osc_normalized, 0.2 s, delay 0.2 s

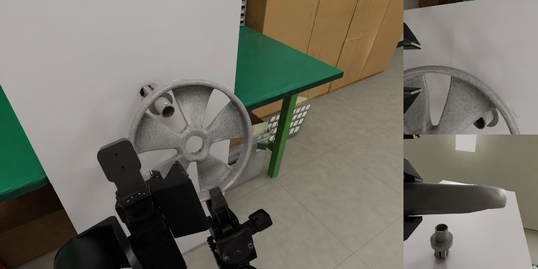R 523 -221 22, 46 0 89, 85 -29 -44, 38. L 557 -59 129, 85 -30 -43, -24 -95 18, 50. Camera 189 81 559, 60 -49 -63, -63 -78 0

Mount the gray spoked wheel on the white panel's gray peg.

[0.003, -0.003, 0.005, -0.003, -0.004, -0.001, 0.99, 0.033, -0.015, -0.004, -0.002, -0.005, -0.005, 0.05]
